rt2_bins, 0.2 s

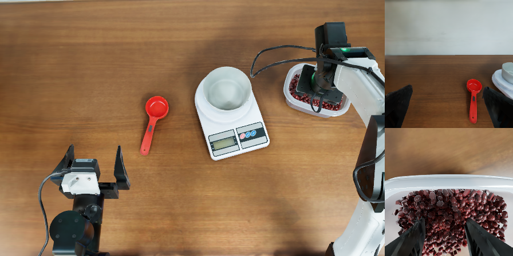R 430 -254 51, 22 -7 -97, -33 -94 0, 46. L 242 244 180, 99 0 -11, 0 -100 1, 95. Camera 31 35 904, 34 1 -94, -1 -100 -2

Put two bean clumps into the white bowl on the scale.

0 128 128 128 127 129 128 145 128 128 128 128 128 128 0
